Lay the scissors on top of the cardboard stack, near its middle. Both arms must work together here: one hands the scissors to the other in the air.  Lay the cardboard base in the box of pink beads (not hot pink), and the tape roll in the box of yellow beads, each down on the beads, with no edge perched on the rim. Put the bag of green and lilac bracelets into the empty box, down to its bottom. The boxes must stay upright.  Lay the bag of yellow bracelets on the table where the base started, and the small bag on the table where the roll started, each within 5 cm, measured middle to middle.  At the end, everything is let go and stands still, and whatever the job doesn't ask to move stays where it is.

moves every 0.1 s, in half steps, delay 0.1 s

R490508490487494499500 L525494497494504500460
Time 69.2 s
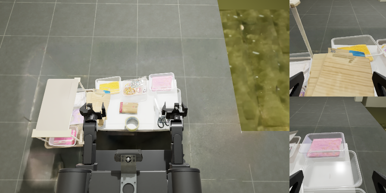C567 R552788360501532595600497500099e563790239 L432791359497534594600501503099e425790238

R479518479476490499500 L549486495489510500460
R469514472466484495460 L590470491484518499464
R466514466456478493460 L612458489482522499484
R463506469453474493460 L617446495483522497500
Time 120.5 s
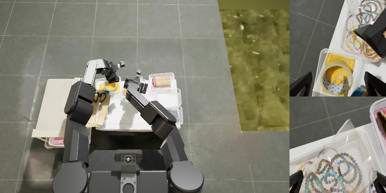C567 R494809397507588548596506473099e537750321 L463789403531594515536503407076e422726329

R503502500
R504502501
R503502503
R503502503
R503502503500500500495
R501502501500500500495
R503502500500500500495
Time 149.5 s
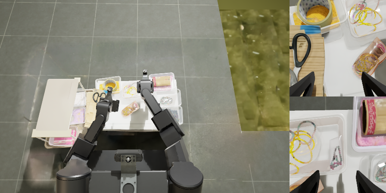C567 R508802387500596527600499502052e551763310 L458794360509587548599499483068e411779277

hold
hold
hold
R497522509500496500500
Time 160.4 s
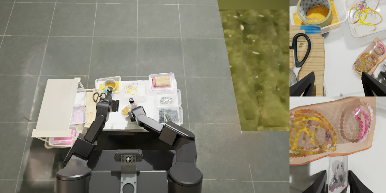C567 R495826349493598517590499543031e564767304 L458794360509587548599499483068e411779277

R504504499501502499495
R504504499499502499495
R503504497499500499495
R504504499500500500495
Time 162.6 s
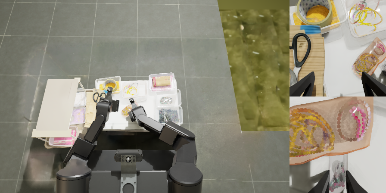C567 R496826349494598516591499541023e565767304 L458794360509587548599499483068e411779277

R501486462503494503500
R486486469501492504500e511496500
R477488480501494504500e501494504
R473486490501494504500
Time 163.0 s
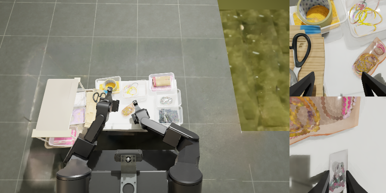C567 R501826345496599517592497540023e569767302 L458794360509587548599499483068e411779277

R473488490503494506500
R473488490501494507500
R473488490500494506500
R477488492501496504500
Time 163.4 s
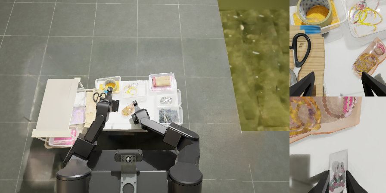C567 R501826344496599516592497540023e569767302 L458794360509587548599499483068e411779277

R480488497501496504500
R487492499
R493496501
R493496501
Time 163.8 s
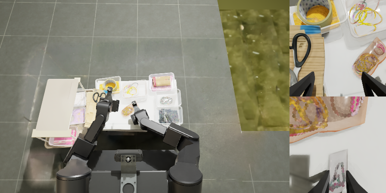C567 R499825343495598517591498541023e569767302 L458794360509587548599499483068e411779277

R493496501
R493496501
R494496503
R497498503
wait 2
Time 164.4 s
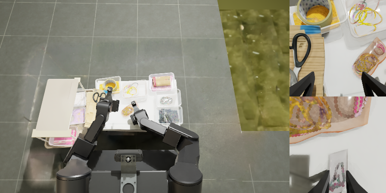C567 R499825343494598517591498542023e569767302 L458794360509587548599499483068e411779277

R496488496
R493476490
R480476483501492501500
R474482480504486501500
R476496479504488499500e493484521
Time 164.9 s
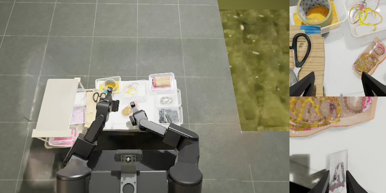C567 R497822340493599515590500543023e568766303 L458794360509587548599499483068e411779277

R477504480503488500500e490484521
R486512489501490499500
R494518497
R499524496
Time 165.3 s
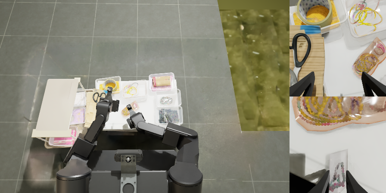C567 R493823337492598517587499549023e567765305 L458794360509587548599499483068e411779277

R504528496
R507524493497500497516e497496506
R506516491497500497516e499494507
R508506500501500496510
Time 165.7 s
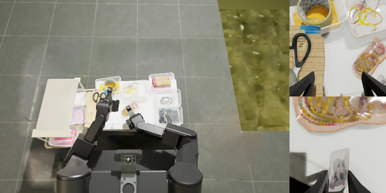C567 R491826336490598516587501550032e566765305 L458794360509587548599499483068e411779277

R513504507
R511504506
R510504504
R507504504
R507504504
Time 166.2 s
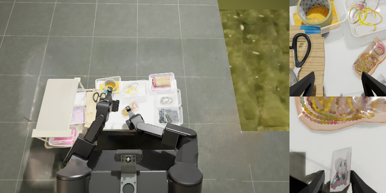C567 R491826336491598516587500550037e566765305 L458794360509587548599499483068e411779277

R507504504
R506504503
R503504503
R503502503
R506504503
R504502501
R503502503
R504502501
R503502500
R504502501
R503502500
R504502501
R504478501
R504452501501502499500
R503420503517510506523
R499398501531516514523
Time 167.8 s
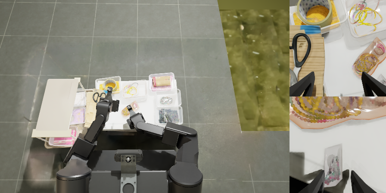C567 R494822338496598519589495545042e566764307 L458794360509587548599499483068e411779277

R498398484536520518514e518480513
R501400482541524518500e506476520
R497414486534514514500
R491436480518508513500
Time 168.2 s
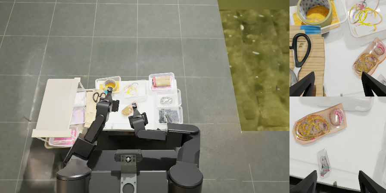C567 R498805340496589546597492524059e568760309 L458794360509587548599499483068e411779277

R494464486510502507500
R487480487503494506500
R489490486499496504500
R490492487497496506500
